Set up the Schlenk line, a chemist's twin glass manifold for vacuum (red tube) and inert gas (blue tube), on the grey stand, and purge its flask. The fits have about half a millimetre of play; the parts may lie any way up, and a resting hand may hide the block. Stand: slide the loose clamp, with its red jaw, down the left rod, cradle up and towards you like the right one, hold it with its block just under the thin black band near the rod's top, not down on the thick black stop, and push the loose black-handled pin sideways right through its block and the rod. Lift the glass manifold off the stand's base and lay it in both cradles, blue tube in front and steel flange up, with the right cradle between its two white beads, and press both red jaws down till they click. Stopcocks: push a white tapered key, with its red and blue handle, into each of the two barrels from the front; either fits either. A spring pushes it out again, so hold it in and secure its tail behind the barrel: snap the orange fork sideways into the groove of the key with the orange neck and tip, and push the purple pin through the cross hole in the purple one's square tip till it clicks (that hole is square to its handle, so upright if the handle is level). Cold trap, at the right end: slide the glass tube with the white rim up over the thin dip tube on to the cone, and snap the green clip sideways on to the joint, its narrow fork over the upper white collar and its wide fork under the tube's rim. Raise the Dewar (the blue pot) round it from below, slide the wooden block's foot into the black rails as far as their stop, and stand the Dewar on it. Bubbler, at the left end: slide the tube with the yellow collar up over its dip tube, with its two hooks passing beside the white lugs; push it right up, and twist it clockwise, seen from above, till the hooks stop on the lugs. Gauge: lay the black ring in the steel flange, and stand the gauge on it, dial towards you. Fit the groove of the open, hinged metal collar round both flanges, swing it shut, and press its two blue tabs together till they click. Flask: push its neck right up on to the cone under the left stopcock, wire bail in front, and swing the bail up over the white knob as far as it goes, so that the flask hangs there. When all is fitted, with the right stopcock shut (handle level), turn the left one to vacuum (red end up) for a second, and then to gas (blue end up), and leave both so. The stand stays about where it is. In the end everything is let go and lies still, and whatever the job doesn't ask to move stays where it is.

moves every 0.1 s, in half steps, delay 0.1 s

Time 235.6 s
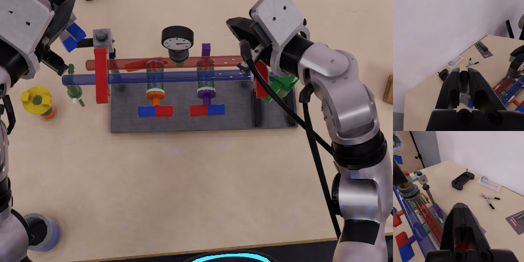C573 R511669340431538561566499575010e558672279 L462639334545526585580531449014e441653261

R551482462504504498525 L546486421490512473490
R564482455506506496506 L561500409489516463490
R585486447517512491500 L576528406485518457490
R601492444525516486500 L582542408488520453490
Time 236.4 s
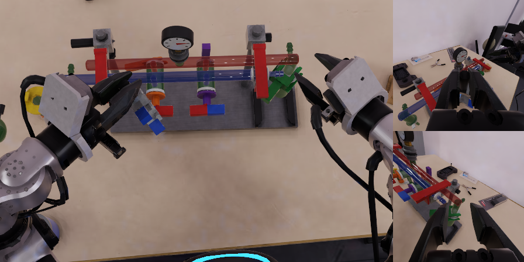C573 R541672321446531578574473562035e576686257 L483655310566514574575483436014e443680260

R513528409555498494500 L587572441492522451490
R495536409556498496500 L582576454494520453490
R465544415552494502500e447566339 L564584475495516463490
R446554421546492502500e431538354 L551592488496510474490
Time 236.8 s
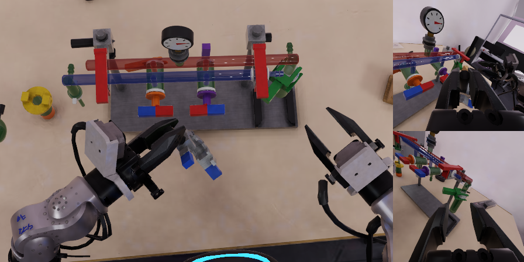C573 R542681306445511583574461554035e574700234 L496668301576499565559459430014e445697249

R422560426538488505500 L538584501497508484490
R411570429531488509500 L530572506499506490490
R407572434525488510500 L522550506500506494490
R407572438521488512500 L520540504498506494490
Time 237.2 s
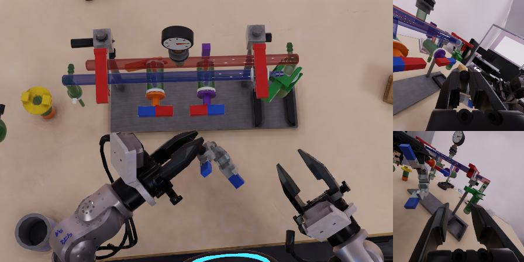C573 R530693294443488582576453546035e560705213 L502683302577492563552450430014e455708240

R418560447513488511500 L514522499500506496490
R430552452509490509500 L510510495
R449538462505492508500 L509504493
R460532469502494506500 L509502491
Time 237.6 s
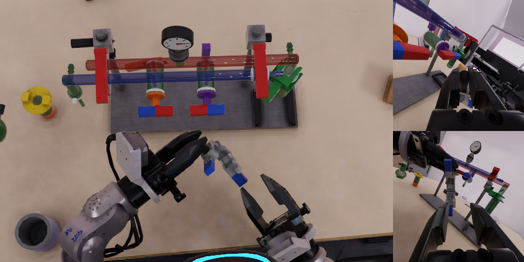C573 R519702288441477578576452544035e552706209 L503686303578490562550450429014e457708238

R476520478498496506500 L509502491
R483510485 L509502491
R491506487 L507498493
R493506489 L504498494
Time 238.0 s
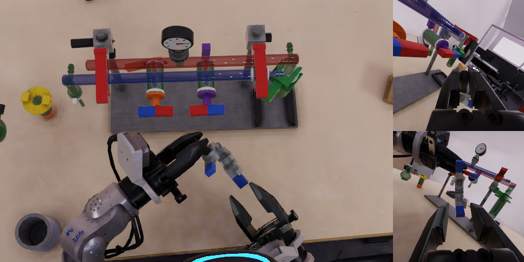C573 R516703286441476577576453544035e550706209 L503686303578491562550450429014e457709238

R493506489 L502498496
R493506489
R495504492
R496500496
